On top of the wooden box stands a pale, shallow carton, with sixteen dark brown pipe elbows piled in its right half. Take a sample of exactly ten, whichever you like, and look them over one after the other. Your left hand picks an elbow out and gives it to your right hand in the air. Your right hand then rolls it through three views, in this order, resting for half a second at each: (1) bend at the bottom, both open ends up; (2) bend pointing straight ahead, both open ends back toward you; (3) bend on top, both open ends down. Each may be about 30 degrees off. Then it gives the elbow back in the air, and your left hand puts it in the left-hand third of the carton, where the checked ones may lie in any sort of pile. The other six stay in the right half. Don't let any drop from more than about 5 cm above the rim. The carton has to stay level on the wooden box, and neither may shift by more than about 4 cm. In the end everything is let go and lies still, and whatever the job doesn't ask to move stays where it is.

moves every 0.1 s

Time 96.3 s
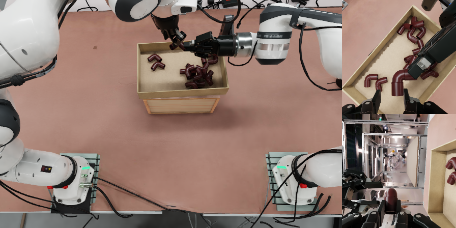C571 R509658370400501501501600502022e628593284 L498652372508599512569503428041e396596293

R499497502 L503505499498502498500
R499498503 L503512501
R499499503 L503519502
R499500503 L504520502
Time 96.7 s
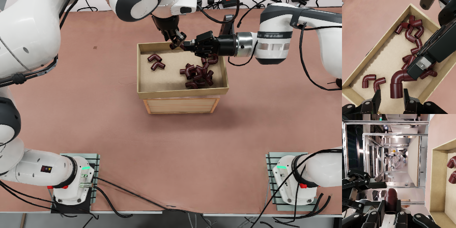C571 R509657370400500501500600500022e628593284 L499654372509599509568500427041e396597294

R499500502 L503520502
R499501502 L502514501
R499501502 L500508501
R499501502 L500505500
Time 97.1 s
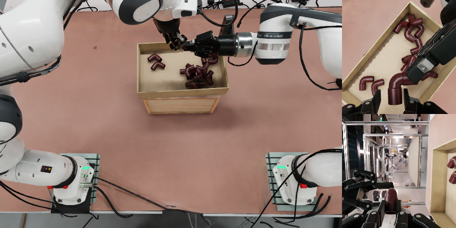C571 R509657370400500501500600500022e628593284 L499657372510599508568500426041e397597295

L500503500
L500503500502500500460
R499499501 L499503500502500500460
L499503500502500500460
